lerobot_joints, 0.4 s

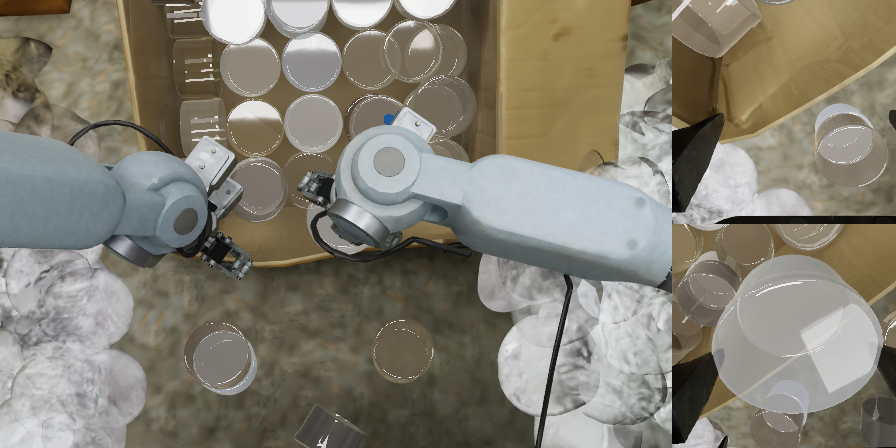R joints 0 59 -54 106 148 18 78, 428 -9 296, 21 13 -97, -53 -82 -22, 92. L joints 134 58 -62 -111 -129 24 -30, 406 170 254, 16 0 -99, -56 -83 -9, 101. Camera 103 4 1195, 33 0 -94, -1 -100 0
{"right_j1.pos": 0.3, "right_j2.pos": 59.4, "right_j3.pos": -53.6, "right_j4.pos": 106.2, "right_j5.pos": 147.8, "right_j6.pos": 17.8, "right_j7.pos": 77.8, "right_grip.pos": 91, "left_j1.pos": 133.7, "left_j2.pos": 57.8, "left_j3.pos": -61.5, "left_j4.pos": -110.6, "left_j5.pos": -129.5, "left_j6.pos": 24.1, "left_j7.pos": -29.9, "left_grip.pos": 99}

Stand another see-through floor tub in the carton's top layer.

{"right_j1.pos": 0.2, "right_j2.pos": 63.9, "right_j3.pos": -58.0, "right_j4.pos": 98.5, "right_j5.pos": 144.0, "right_j6.pos": 18.7, "right_j7.pos": 71.1, "right_grip.pos": 75, "left_j1.pos": 135.3, "left_j2.pos": 55.0, "left_j3.pos": -59.2, "left_j4.pos": -116.2, "left_j5.pos": -134.3, "left_j6.pos": 18.9, "left_j7.pos": -33.8, "left_grip.pos": 100}
